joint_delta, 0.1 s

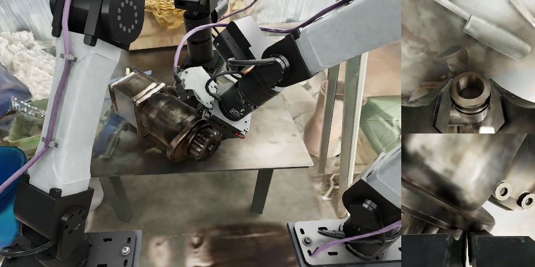R joints 39 78 36 -12 -12 -35, 225 -23 36, 30 53 -79, 95 -26 19, 0. L joints -30 130 108 -61 1 -6, 374 11 35, 10 -7 -99, -39 -92 3, 49. Camera -181 24 428, 73 -2 -69, -5 -100 -2

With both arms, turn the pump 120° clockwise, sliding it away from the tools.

R580486483595553588500 L486463451517503642455
